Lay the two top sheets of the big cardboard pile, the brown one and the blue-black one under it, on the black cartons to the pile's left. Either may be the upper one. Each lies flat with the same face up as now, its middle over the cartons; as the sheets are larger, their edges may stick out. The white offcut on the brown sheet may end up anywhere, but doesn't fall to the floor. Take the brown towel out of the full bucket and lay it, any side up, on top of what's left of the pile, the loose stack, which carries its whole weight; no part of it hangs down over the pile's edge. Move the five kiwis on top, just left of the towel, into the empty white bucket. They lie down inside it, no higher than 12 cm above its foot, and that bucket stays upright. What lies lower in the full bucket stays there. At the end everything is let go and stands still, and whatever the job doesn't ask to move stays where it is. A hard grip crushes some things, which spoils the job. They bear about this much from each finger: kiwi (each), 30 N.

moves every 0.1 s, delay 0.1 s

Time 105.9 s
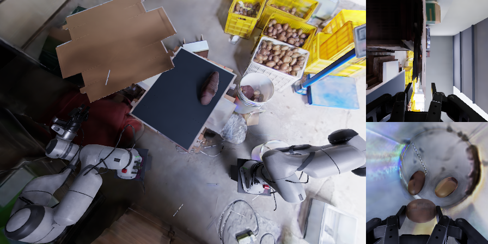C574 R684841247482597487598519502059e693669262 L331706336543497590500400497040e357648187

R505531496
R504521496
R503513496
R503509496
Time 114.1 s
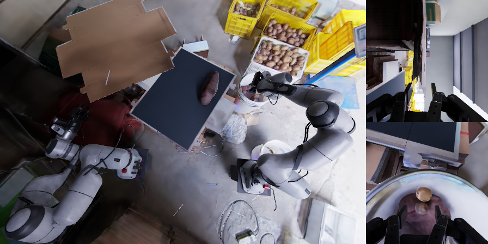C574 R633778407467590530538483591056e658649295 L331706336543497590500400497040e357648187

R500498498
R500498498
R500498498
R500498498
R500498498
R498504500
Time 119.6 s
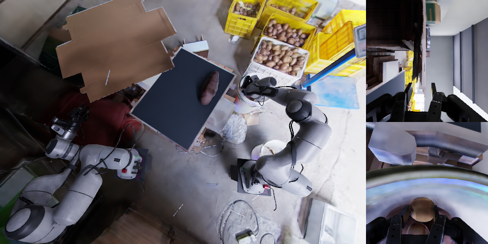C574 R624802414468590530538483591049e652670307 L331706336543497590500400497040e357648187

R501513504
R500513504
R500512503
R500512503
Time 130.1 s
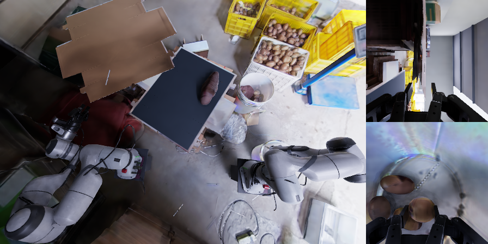C574 R691850264486599504535501594049e697680254 L331706336543497590500400497040e357648187

R502501503
R500500503
R499500502
R499500502
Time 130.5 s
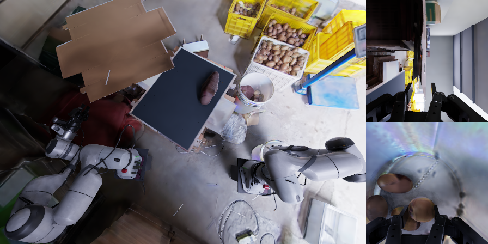C574 R692851264487599505535500594049e697681254 L331706336543497590500400497040e357648187

hold
hold
R499500501500500500509
R499500501500500500509
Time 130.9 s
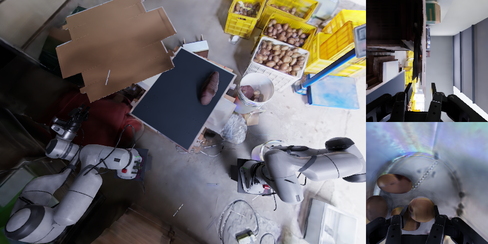C574 R692851264487599505535500594051e697681254 L331706336543497590500400497040e357648187

R499500501500500500506
hold
hold
hold
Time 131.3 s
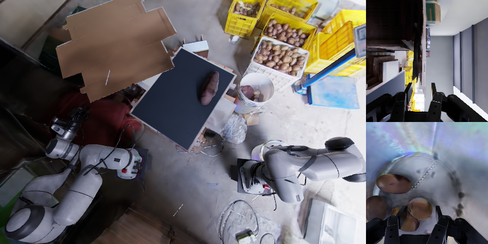C574 R692851265487599505535500594058e697681254 L331706336543497590500400497040e357648187

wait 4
R500491500
R500483500
R500459499
R499435499
R499411499
R498395497
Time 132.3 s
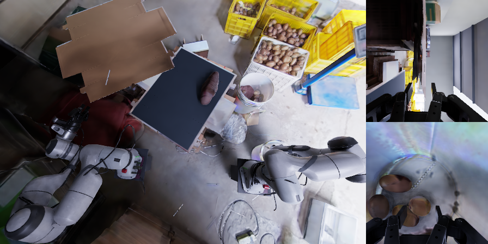C574 R693842266488599506535499594057e696671253 L331706336543497590500400497040e357648187

R495386495
R491383492498501503500
R488382492498506504500
R487383493498510504500
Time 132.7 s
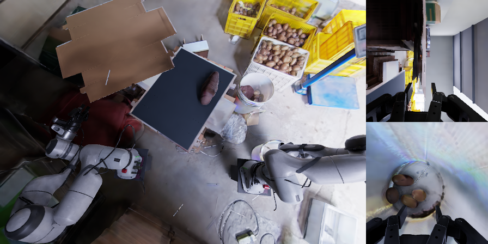C574 R695818267489599506536498593057e689648250 L331706336543497590500400497040e357648187

R482389505497516504486
R477396515495521503486
R468416534494525503490
R462435549493526503500
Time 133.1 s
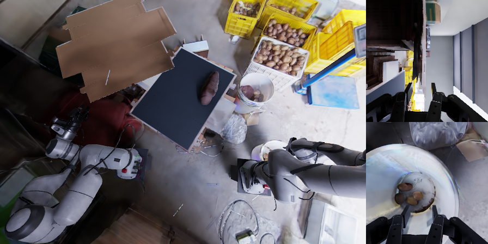C574 R693789274487599510552498585044e671622240 L331706336543497590500400497040e357648187

R458455561493527503500
R458468568493527503500
R461476571493528503500
R463479574494528504500
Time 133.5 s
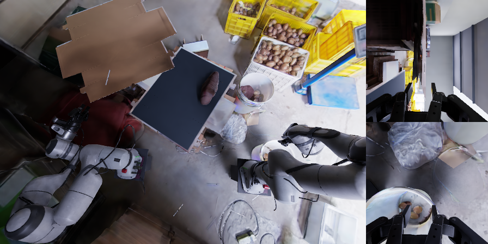C574 R679776298488599509576503565044e655612247 L331706336543497590500400497040e357648187

R467479578495529504500
R470478581495529503500
R471478582495529503500
R471480582495529503500
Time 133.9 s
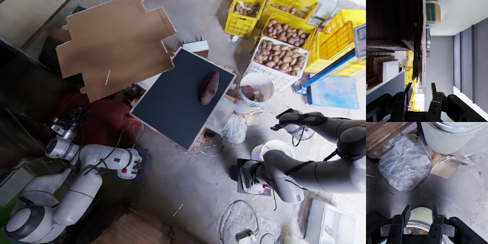C574 R670771319488599509589507544044e649611256 L331706336543497590500400497040e357648187

R472482582495529504500
R472484583495529504500
R473488583495530505500
R474491583494530505500
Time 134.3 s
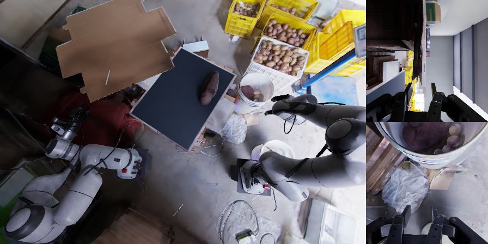C574 R659765345489599511598509516044e644613265 L331706336543497590500400497040e357648187

R476496583494531505500
R477499583494532504500
R478503582493534504500
R479506581493535504500
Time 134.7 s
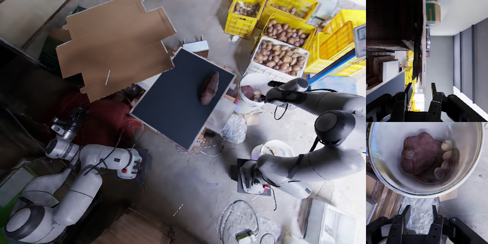C574 R647761372489599512597514479044e641619278 L331706336543497590500400497040e357648187

R480509580493536504500
R482511579493536503500
R485522570493532503500
R487531562494528502500
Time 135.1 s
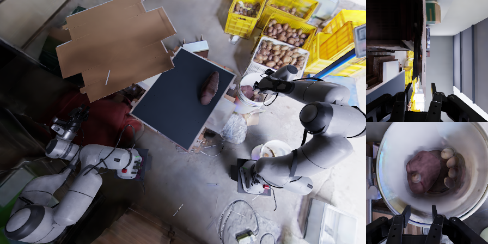C574 R640762392489599513585516449044e637627289 L331706336543497590500400497040e357648187

R492542546494519502500
R497548532495512501500
R502536519496507501500
R506522511497504501500
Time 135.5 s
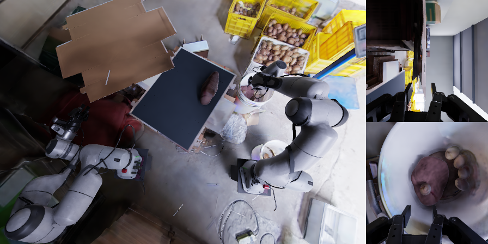C574 R634775405490599511572515432044e634640300 L331706336543497590500400497040e357648187

R507507508
R507498506
R505495504
R504496502
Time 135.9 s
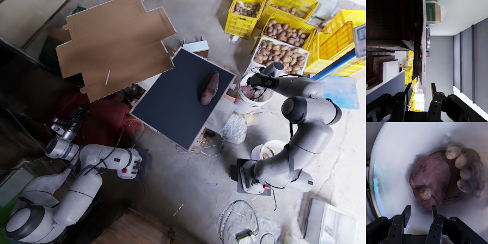C574 R635777406490599511571515431044e634644303 L331706336543497590500400497040e357648187

R503498499
R502500499
hold
hold
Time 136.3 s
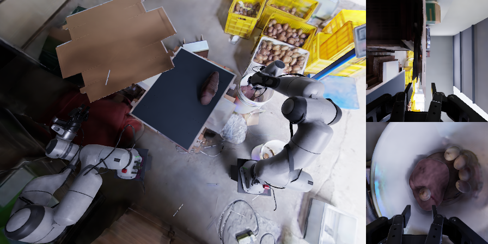C574 R636776407490599510571514431044e635644303 L331706336543497590500400497040e357648187

R499501500
R499501500
hold
hold
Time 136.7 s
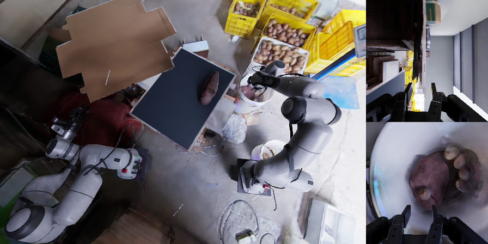C574 R636777407490599510570514430044e634644303 L331706336543497590500400497040e357648187

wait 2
R500506500
R499512501
R498524502
R498533504
R498538506
R498540508
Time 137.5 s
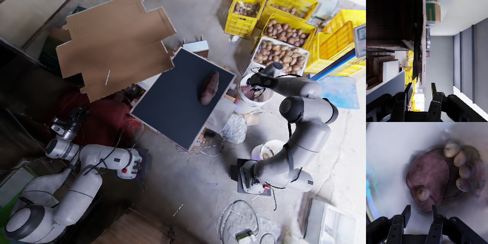C574 R635783406489599508570513430044e634648305 L331706336543497590500400497040e357648187

R498537510503499499500
R499534511503499499500
R499528511503499499500
R499523511503499499500
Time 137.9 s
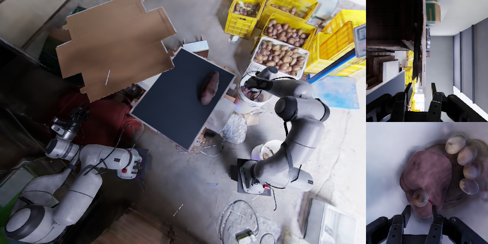C574 R634795406490599507571512430044e634656309 L331706336543497590500400497040e357648187

R500519510503499499500
R501515510503499500500
R501512509503499500500
R501510508503499500500
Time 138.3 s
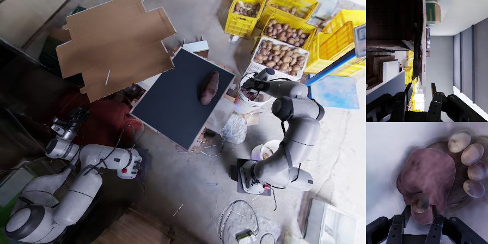C574 R634799407490599507571512430044e634660310 L331706336543497590500400497040e357648187

R501506507503499500500
R501504507503499499500
R501501506503499499500
R501501506503499499500
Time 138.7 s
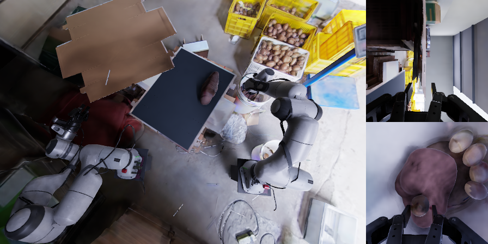C574 R634801407490599507571512430044e634662311 L331706336543497590500400497040e357648187

R501500505503499500500
R501501504503500500500
R501501503
R501501501
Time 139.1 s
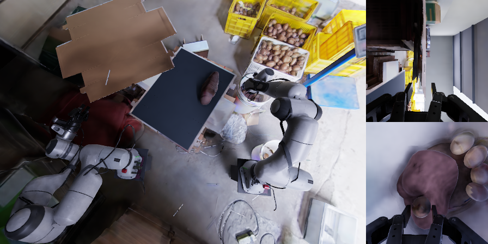C574 R634801409490599509571513431044e634662311 L331706336543497590500400497040e357648187

hold
hold
hold
hold
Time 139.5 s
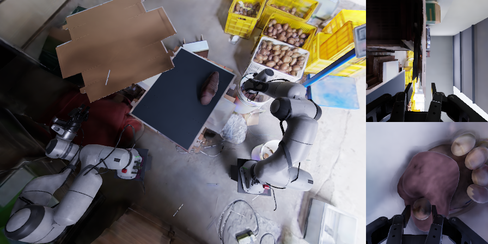C574 R634801409490599510571514431044e634663311 L331706336543497590500400497040e357648187

hold
R499499498
R498499498
R498499498
R498499499500500500493
R498499499500500500493
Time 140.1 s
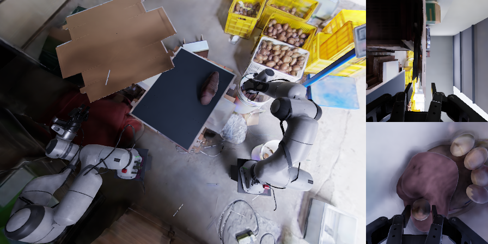C574 R635802409490599509571514431042e634663311 L331706336543497590500400497040e357648187

R498498499500500500495
hold
hold
hold
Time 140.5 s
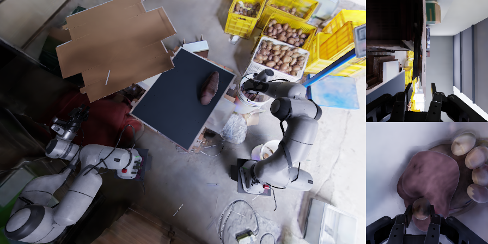C574 R634802409490599510571514431037e634663311 L331706336543497590500400497040e357648187

R500498500
R500498499
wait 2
R500502500
R500505500
R500508501
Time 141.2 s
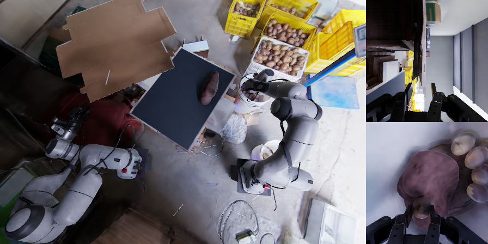C574 R634801409490599510571514431037e634662311 L331706336543497590500400497040e357648187

R500511502
R500513503
R499515503
R499515503
R500515503
R500514503
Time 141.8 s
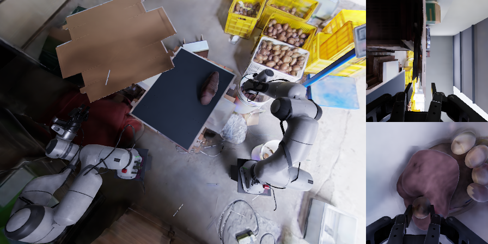C574 R634802408490599510571514431037e634662311 L331706336543497590500400497040e357648187

R501514503
R501513503
R501513503
R501513503
R501511503
R501511503
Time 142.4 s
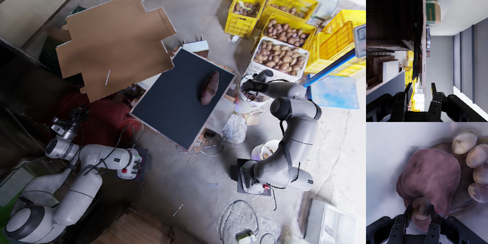C574 R633803409490599510571514431037e634663311 L331706336543497590500400497040e357648187

R501510503
R501510503
R501510503
R501510503
R501510503
R501510503
R501510503
R501510503
R501510503
R502500502
R503490501
R504479499
R505468498
R507454497
R507443493
R505451490
R503462487
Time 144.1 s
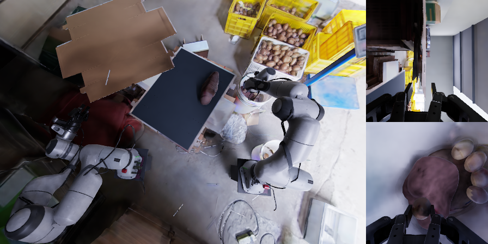C574 R635794411490599512571515431037e634659310 L331706336543497590500400497040e357648187

R501476486
R500485486
R499488488
R500487490
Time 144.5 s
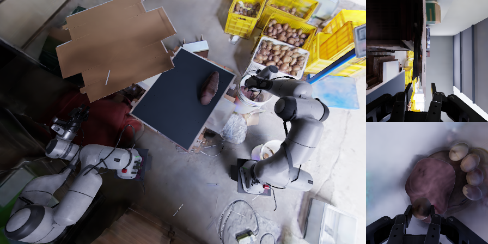C574 R635791409490599511571515431037e634654308 L331706336543497590500400497040e357648187

R500486493
R501488495
R501492497
R501498498
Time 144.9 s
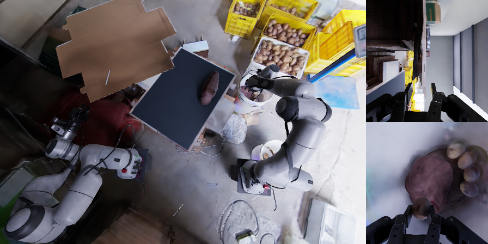C574 R635788408490599510571514431037e634652307 L331706336543497590500400497040e357648187

R500502499
R500504501
R500504502
R500503503
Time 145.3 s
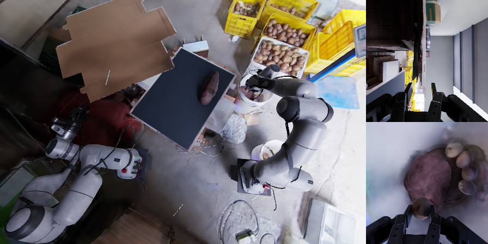C574 R635787406490599509571513431037e634650306 L331706336543497590500400497040e357648187

R500502504
R500502504
R500502504
R500502504
R500502504
R501496503
R501490503
R503477499501499500500
R505464495501497500500
R508447480500493500500
R510435463499489501500
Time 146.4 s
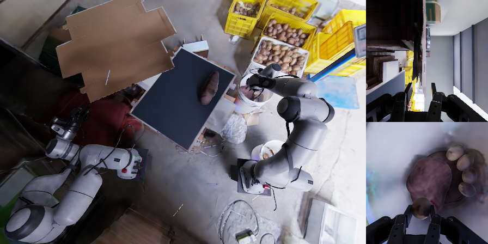C574 R637783408490599511572514432037e634648305 L331706336543497590500400497040e357648187

R513435440498484501500
R515439424498481501500
R518454409498478501500
R518467400498476501500
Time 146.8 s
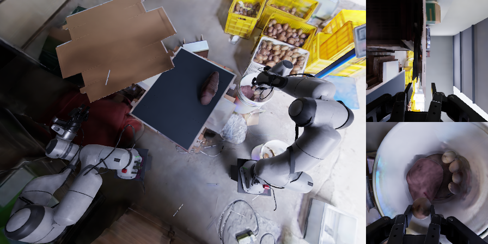C574 R643766396488599509583515447037e638633294 L331706336543497590500400497040e357648187

R518478396498475501500
R518483397499475500500
R518485400500475500500
R519486403501476499500
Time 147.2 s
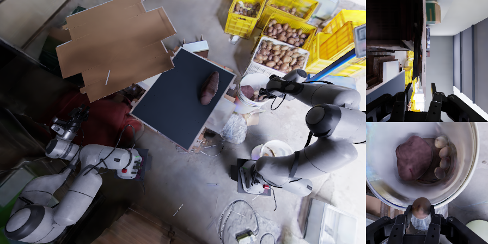C574 R651762369484599503594516469037e640620280 L331706336543497590500400497040e357648187

R519488405501477499500
R520490406502478498500
R520493407502480498500
R521496408502481498500
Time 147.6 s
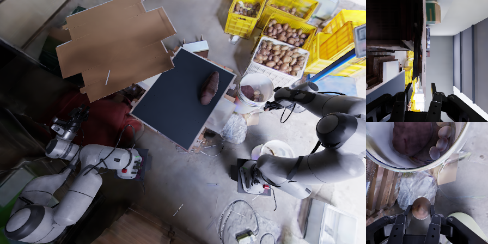C574 R659762344482598499598518491037e640613268 L331706336543497590500400497040e357648187

R521499409502482498500
R522501410502483498500
R523504411502485497500
R523506412502486497500
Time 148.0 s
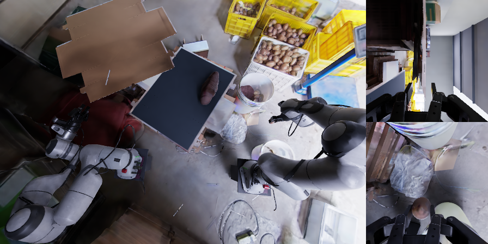C574 R665764322481598497598520506037e638609259 L331706336543497590500400497040e357648187

R523507413502486497500
R523508413502487497500
R523508414501487497500
R524509415501486497500
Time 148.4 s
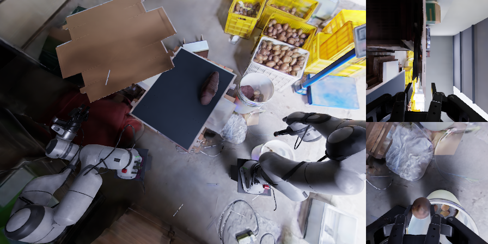C574 R673768297481598496596520520037e638607253 L331706336543497590500400497040e357648187

R524509415501485497500
R524510416501485497500
R522514420501486498500
R521518425500487498500
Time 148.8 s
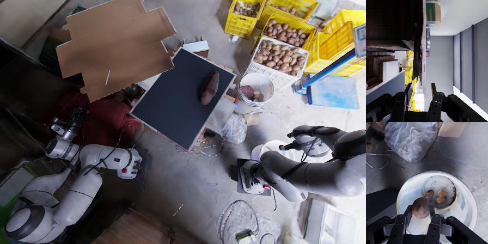C574 R682772269482598494592519534037e643607247 L331706336543497590500400497040e357648187

R516530442500489498500
R511541456500491498500
R505542476500494499500
R501540489499495500500
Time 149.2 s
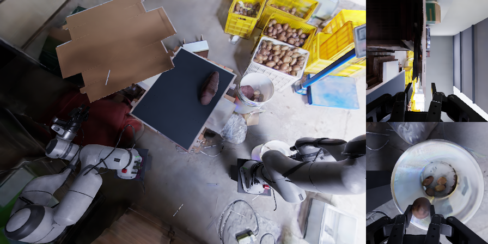C574 R686779254484598493590517540037e650610245 L331706336543497590500400497040e357648187

R502528497499497500500
R505516501
R505507503
R505502503501498498500
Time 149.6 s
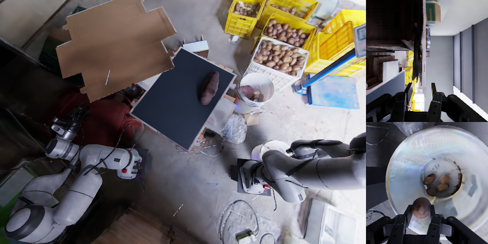C574 R685787252482598492589519541037e661615249 L331706336543497590500400497040e357648187

R504499503501498498500
R503499503
R501499502
hold
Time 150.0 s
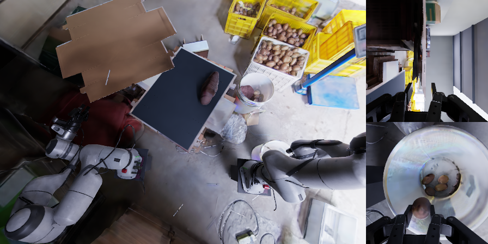C574 R687787252484598492588518543037e661616249 L331706336543497590500400497040e357648187

hold
hold
R498499501
R498499501
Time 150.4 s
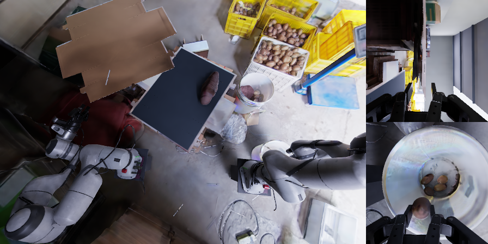C574 R687787252484598492588518544037e661616248 L331706336543497590500400497040e357648187

R498499501
R498499500
hold
hold
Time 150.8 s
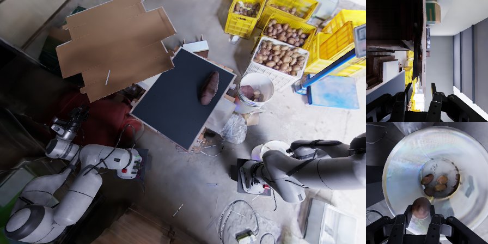C574 R687787252484598492588518543037e661616248 L331706336543497590500400497040e357648187

hold
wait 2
R500508505502500501500
R500516510505500502500
R499540512506500503500
